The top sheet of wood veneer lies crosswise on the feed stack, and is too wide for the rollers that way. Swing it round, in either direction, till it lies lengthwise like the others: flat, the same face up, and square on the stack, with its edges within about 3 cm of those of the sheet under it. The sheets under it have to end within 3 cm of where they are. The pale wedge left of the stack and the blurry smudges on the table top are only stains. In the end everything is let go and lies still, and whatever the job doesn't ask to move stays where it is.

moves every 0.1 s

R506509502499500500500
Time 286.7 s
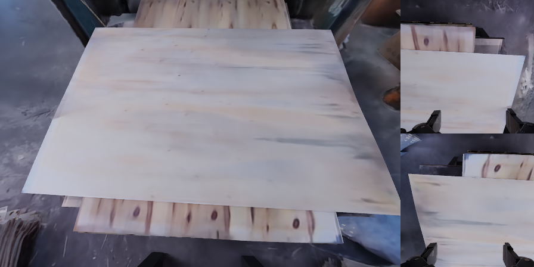C567 R602564246500587549400500501088 L407566249502589546400502501087

R522533506496501500500
R544569510492502499500
R564610509487502499500
R555598506488502499500
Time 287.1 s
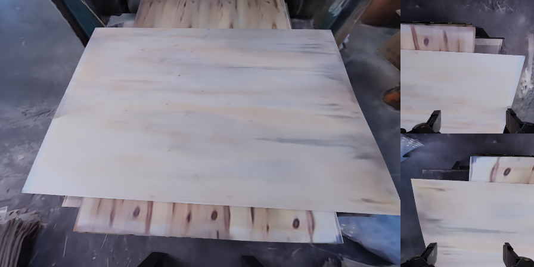C567 R608574248501589545400500502088 L407566249502589546400502501087

R560625498485502499500
R543595495489501500500
R544619485486501500500
R539635473484501501500
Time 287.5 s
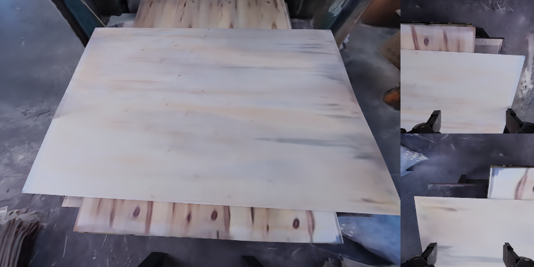C567 R623605247502594534400501503088 L407566249502589546400502501087

R530611475487501501500
R522616466486501501500
R513604463487501501500
R507586466489500501500
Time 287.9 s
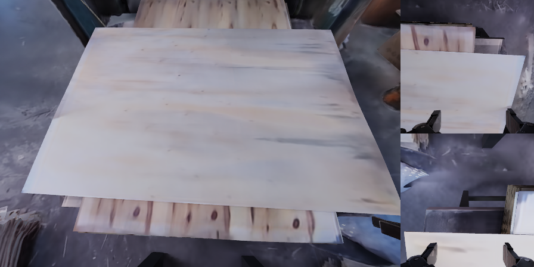C567 R629633240501597523400500504088 L407566249502589546400502501087

R504561474492500501500
R501537483495500500500
R501519491
R501509495
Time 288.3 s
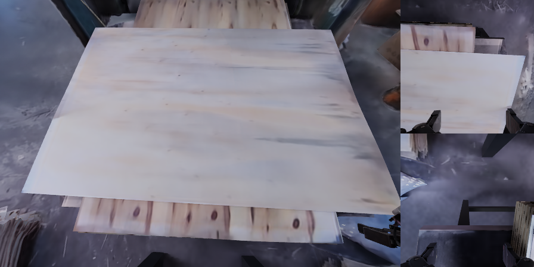C567 R630644235501598517400500504088 L407566249502589546400502501087

R501504498
R501502499
hold
hold
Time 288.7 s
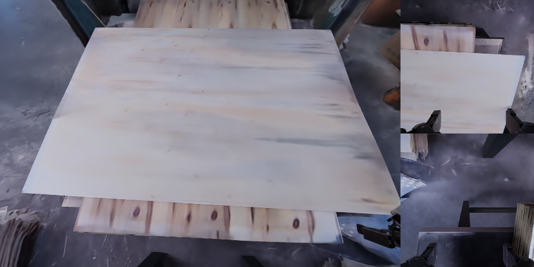C567 R630645235501599517400500504088 L407566249502589546400502501087

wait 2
L501499502
L503497507499499499500
L505493516498499497500
L509488527497498495500
L511484540496497493500
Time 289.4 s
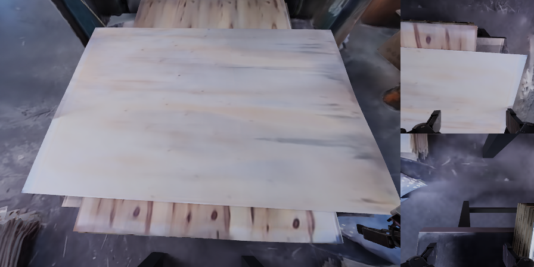C567 R630645235501599517400500504088 L408565251503589545400503500087

L514482554495496491500
L514482569494496489500
L513484583493495487500
L510488598493494485500
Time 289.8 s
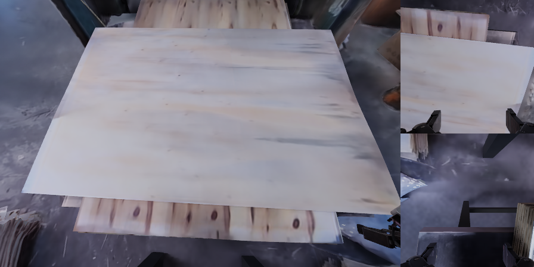C567 R630645235501599517400500504088 L412561267510591541401512496087

L505495611492493483500
L497503623492492481500
L487514633493492480500
L487515604495494484500
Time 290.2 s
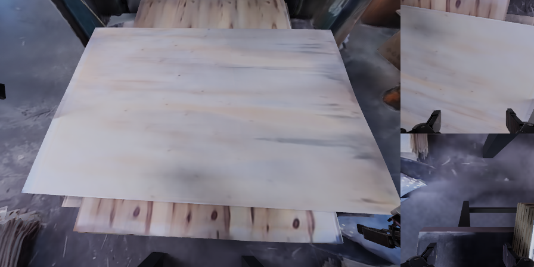C567 R630645235501599517400500504088 L413561295521591535404526489087

L477525608495493483500
L467536612495493482500
L455550622495491480500
L461543597496493484500
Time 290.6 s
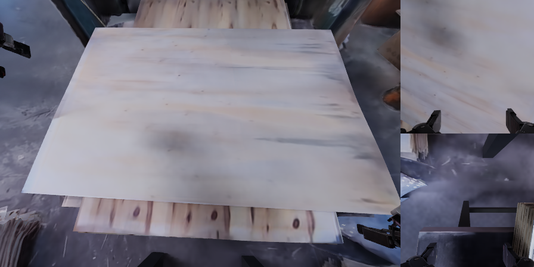C567 R630645235501599517400500504088 L406568322532589533410539481087

L450554599497492483500
L440565597497492482500
L450554576498493486500
L440566577499493484500
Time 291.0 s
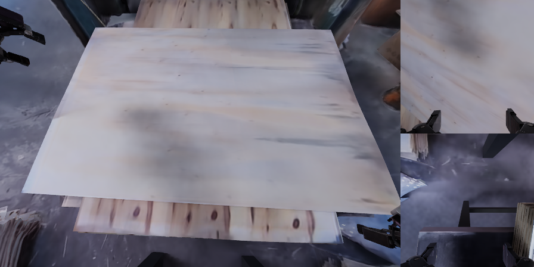C567 R630645235501599517400500504088 L396580342541585533417550475087

L431577575499492483500
L444563558499494486500
L435573556500493485500
L429581551500493484500
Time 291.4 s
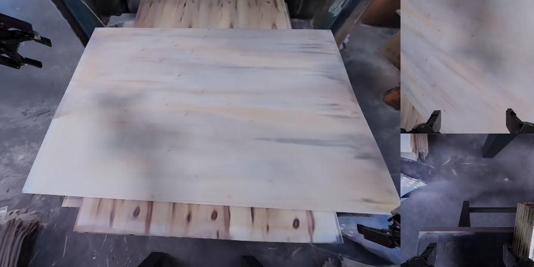C567 R630645235501599517400500504088 L380598360550579535426560470087

L422590547501492484500
L437572535501493487500
L437574528501493487500
L439572522501494488500
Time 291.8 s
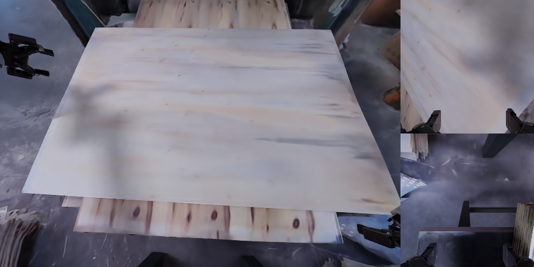C567 R630645235501599517400500504088 L363617370557572539436569466087

L440572517501494488500
L444568512501494489500
L453558508501495491500
L465544504501496493500
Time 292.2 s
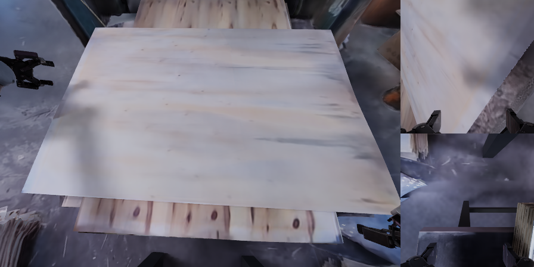C567 R630645235501599517400500504088 L350632373562567542444575464087

L477528502501498495500
L487517501501499497500
L493509501
L496505500
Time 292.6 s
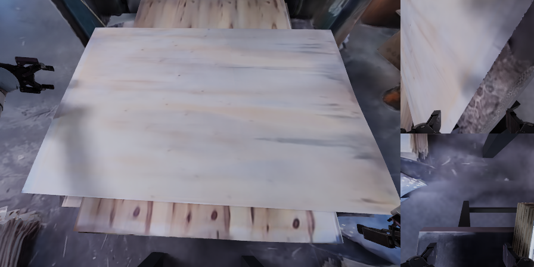C567 R630645235501599517400500504088 L346638374563564543447577463087

L498503500
hold
hold
hold
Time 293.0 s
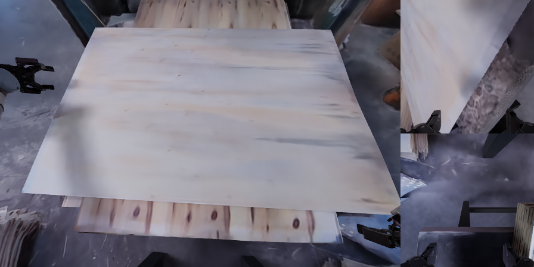C567 R630645235501599517400500504088 L345638374563564544447577464087

hold
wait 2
R499502502500500500460 L506502500500500500474
R499503504500500500460 L511505500500500500474
R499504506500500500460 L515508500499500500474
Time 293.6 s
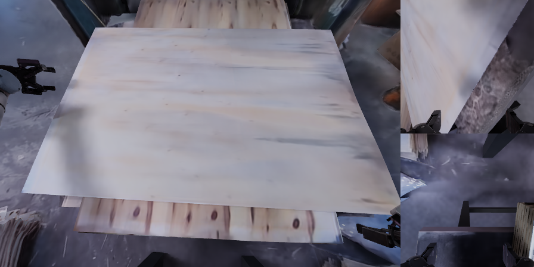C567 R630646235501599517400500504084 L346640373563564543447577463082

R499505507 L518506500
R500505507500500500460 L517506500500500500483
R500504507500500500460 L516506500
R500503506501500500460 L514504500
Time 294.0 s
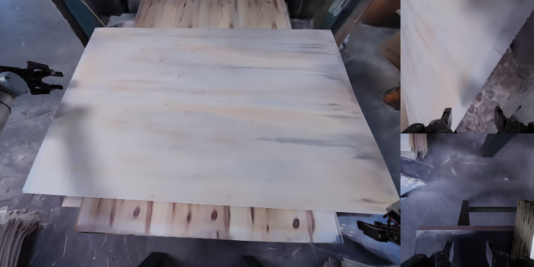C567 R629647237501599517400500504046 L350642373563564543447577463061

R501503505501500500460 L513504500500500500478
R501502505501500500460 L512503499500500500478
R500502504500500500467 L512503499500499501478
R500502504500500500482 L511502499
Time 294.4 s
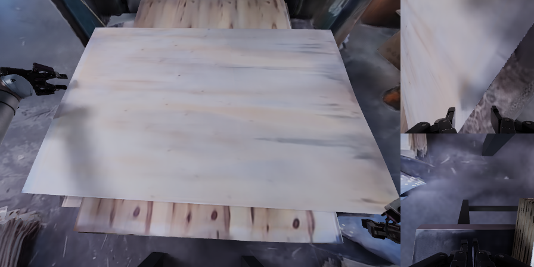C567 R630648237501598517400500504009 L353643373563564543448577463051

R500502503500500500492 L510502500500500501488
R501502503500500500494 L509501500
R501502503 L508501500
R501501503 L508501500
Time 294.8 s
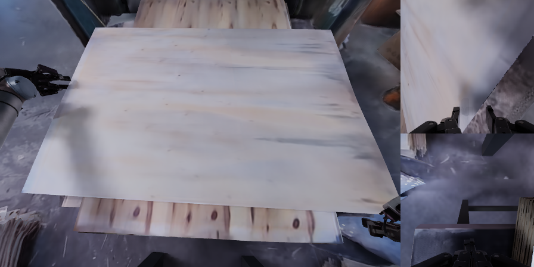C567 R629648238500599517400500504000 L355644373563565543447576463039

R501501503 L507500500
R501501502 L506500500
R501500502 L506500500
R501500502 L505500500
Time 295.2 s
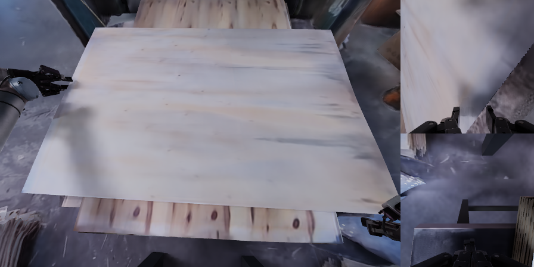C567 R629649239500599517400499504000 L356645373563565543447576463039

R501500502 L505499500
L505499500
R500501502 L505499500
L505499500
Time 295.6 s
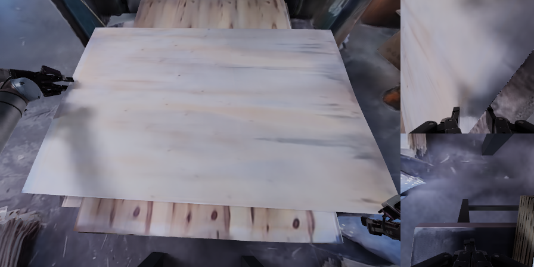C567 R630649239500599517400500504000 L357646373563565543447576463039

L504499500
L504499500
R500501501 L504499500
L504499500
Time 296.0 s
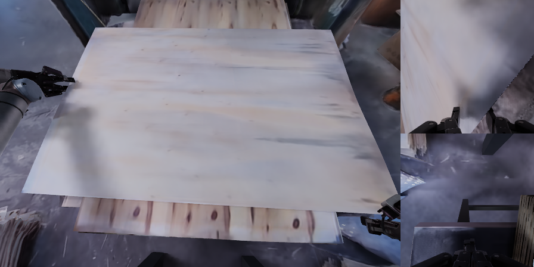C567 R630649239500599517400500504000 L358646373563565543447576463039

L504499500
L504499500500499500461
L503498500500499500461
L502498500500500500461
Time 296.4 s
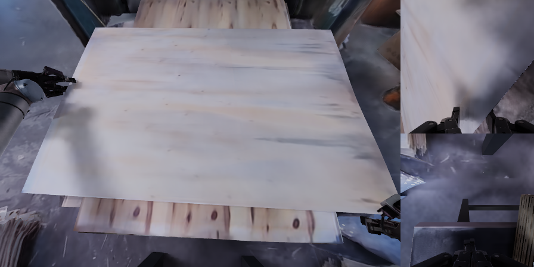C567 R630649240500599517400500504000 L359647373563565543447576463034

L501497500
L501497500500500500470
L500498500500500500475
L500498500500500500475
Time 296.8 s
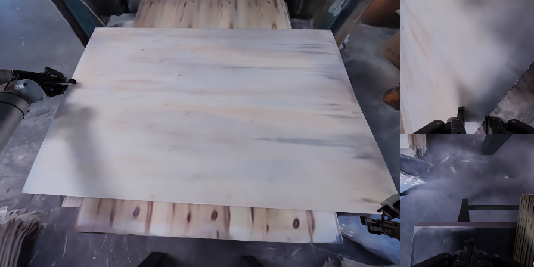C567 R630649240500599517400500504000 L359646373563564543447576463025

L500498500500500500475
hold
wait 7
R500501506500499500500 L500500495500499500490
R500501512500498500500 L500500489500498500490
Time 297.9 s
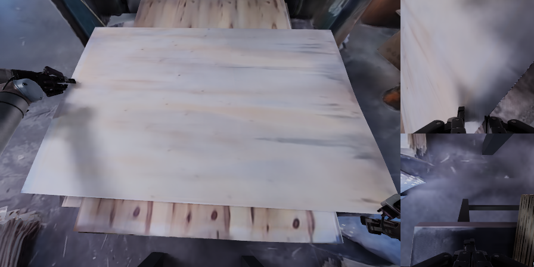C567 R630649240500599517400500504000 L359646373563564543447576463025

R501501518500496500500 L499501483500497500490
R501501522500496500500 L499501479500496500490
R501500524500495500500 L498501477500496500490
R501500525500495500500 L498501475500496500490
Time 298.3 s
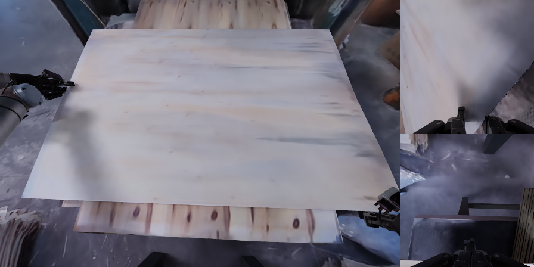C567 R630649244500599517400500500000 L359646368562564545448577462025

R501500519500496500500 L498501481500497500490
R500500518500497500500 L498501480500497500490
R500501518500497500500 L499501480500496500490
R500501519500496500500 L499501478500496500490
